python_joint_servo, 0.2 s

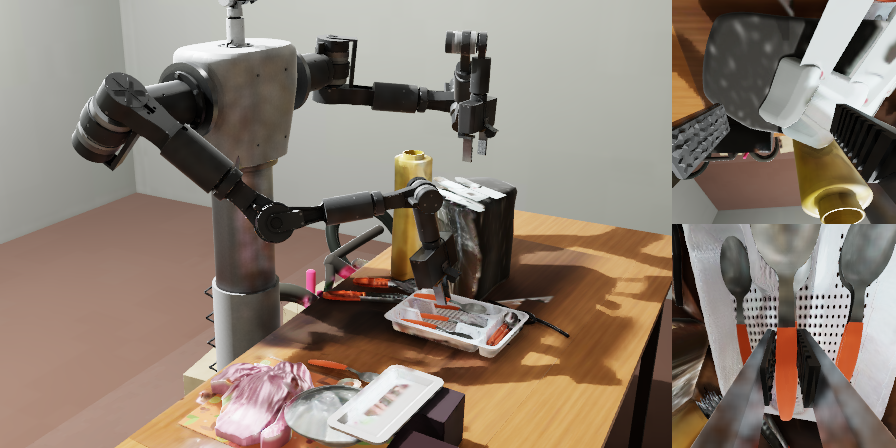R joints -43 110 48 -50 18 82 46, 537 94 78, 18 17 -97, -1 -98 -18, 15. L joints 6 54 129 103 82 137 -67, 459 398 352, -1 -2 -100, -1 -100 2, 80. Camera 1299 -1473 894, -53 78 -34, 83 56 0
right.servo_j([-0.751, 1.915, 0.836, -0.865, 0.323, 1.439, 0.808])
right.gripper.move(0.015)
left.servo_j([0.105, 0.934, 2.245, 1.793, 1.436, 2.389, -1.170])
left.gripper.move(0.080)

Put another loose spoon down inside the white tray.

right.servo_j([-0.761, 1.920, 0.837, -0.825, 0.316, 1.399, 0.796])
right.gripper.move(0.000)
left.servo_j([0.110, 0.931, 2.244, 1.798, 1.436, 2.387, -1.171])
